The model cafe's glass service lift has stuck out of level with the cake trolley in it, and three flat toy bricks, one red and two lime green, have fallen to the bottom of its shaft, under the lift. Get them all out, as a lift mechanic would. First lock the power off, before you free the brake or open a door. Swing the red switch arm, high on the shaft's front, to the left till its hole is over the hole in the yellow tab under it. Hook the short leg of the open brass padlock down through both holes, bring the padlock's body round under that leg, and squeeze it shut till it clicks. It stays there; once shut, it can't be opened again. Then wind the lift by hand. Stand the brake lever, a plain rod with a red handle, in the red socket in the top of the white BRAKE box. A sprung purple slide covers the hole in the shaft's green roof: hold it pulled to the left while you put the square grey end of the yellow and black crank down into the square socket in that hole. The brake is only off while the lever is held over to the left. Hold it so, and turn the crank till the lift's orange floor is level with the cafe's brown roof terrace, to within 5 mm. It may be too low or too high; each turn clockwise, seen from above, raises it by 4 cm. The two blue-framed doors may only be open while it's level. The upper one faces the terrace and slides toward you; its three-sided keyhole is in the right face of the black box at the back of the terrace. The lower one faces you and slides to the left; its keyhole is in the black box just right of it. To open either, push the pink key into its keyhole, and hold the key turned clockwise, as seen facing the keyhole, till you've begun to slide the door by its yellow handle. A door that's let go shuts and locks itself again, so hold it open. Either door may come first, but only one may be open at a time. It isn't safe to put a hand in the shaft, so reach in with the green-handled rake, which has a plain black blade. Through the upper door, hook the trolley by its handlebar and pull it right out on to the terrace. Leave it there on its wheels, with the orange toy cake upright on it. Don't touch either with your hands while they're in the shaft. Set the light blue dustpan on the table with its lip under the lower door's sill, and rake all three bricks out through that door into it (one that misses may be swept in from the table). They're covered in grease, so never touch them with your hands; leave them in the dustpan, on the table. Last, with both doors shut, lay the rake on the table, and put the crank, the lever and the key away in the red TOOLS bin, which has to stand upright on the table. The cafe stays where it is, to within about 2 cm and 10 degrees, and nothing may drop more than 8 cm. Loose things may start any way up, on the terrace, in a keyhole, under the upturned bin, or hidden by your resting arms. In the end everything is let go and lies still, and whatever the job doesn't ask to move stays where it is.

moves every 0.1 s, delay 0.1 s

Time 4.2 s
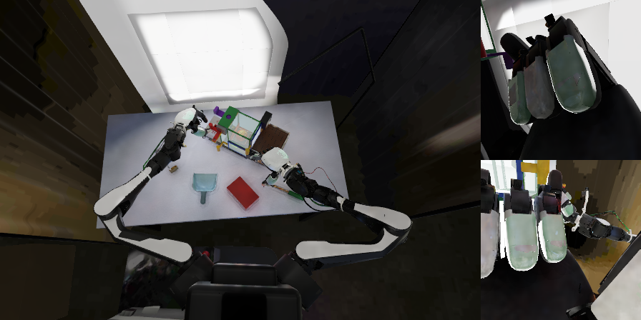C570 R520754331419555479538522410096 L464743380583551522474500597034

L492493499501499499505
L490494499501499499505
L490495499500499500505
L491495500500499500505
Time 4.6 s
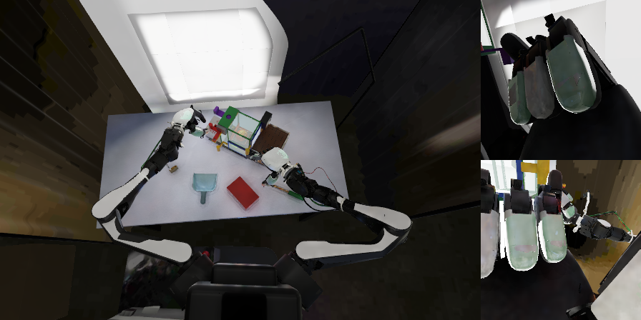C570 R520754331419555479538522410096 L462741379583550522474500597034

L494495501500499499505
L496497502500499499505
L497498502501499499505
L497499502501499500505
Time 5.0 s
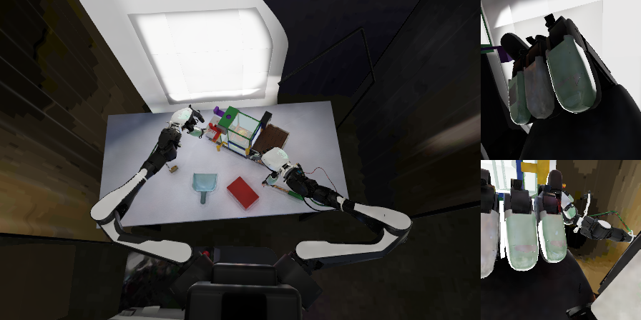C570 R520754331419555479538522410096 L461740379584550522474500597034

L497499501500499501505
L497499501500499500505
L498499502500499499505
L497499502500499500505
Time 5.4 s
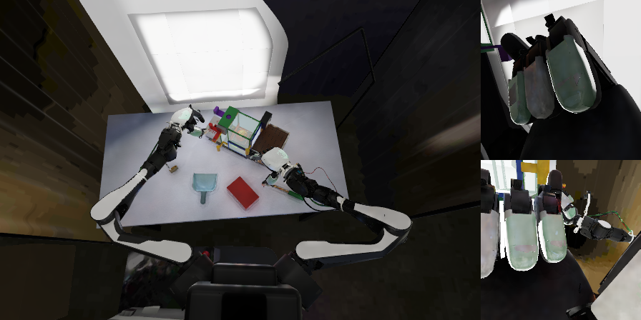C570 R520754331419555479538522410096 L461740379584550522475500597034

L496499502500499500505
L497499502500499500505
L497499502
L498499502
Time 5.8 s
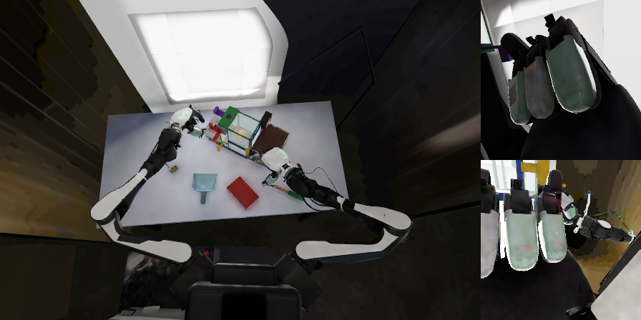C570 R520754331419555479538522410096 L461740378584550522475500597034

L498499502
L491498498501500503500
L484498495501501506500
L483503492503501510527
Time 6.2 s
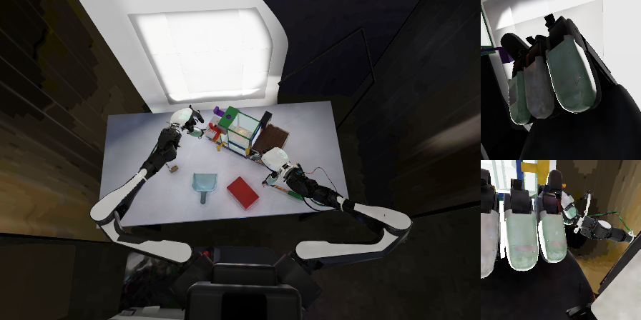C570 R520754331419555479538522410096 L460741378582553521476499597034

L486510491504502515527
L490515488504504519522
L492514488504505518514
L491513488505505518509
